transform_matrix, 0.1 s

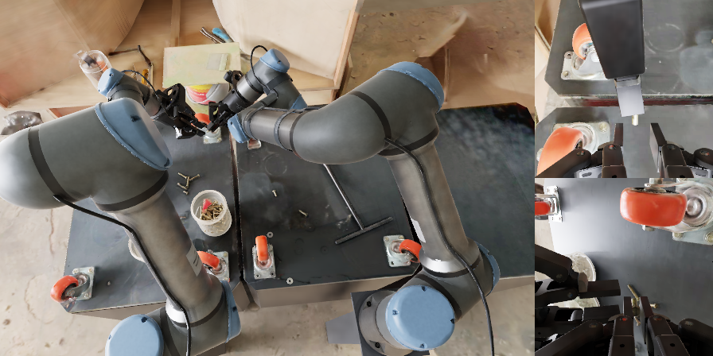R 624 144 145, -16 70 -70, 0 -70 -71, 9. L 619 181 145, -1 -61 -79, -100 0 1, 25. Camera -16 11 1074, 43 -3 -90, -10 -100 -2
right matrix: 0.988 -0.001 -0.157 0.624 0.111 -0.704 0.701 0.144 -0.111 -0.710 -0.695 0.145; gripper: 0.009
left matrix: 0.002 -1.000 -0.007 0.619 -0.794 0.003 -0.608 0.181 0.608 0.007 -0.794 0.145; gripper: 0.025

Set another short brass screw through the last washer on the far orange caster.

right matrix: 0.988 -0.001 -0.156 0.624 0.110 -0.704 0.702 0.144 -0.111 -0.710 -0.695 0.145; gripper: 0.000
left matrix: 0.000 -1.000 -0.003 0.620 -0.796 0.002 -0.605 0.186 0.605 0.002 -0.796 0.152
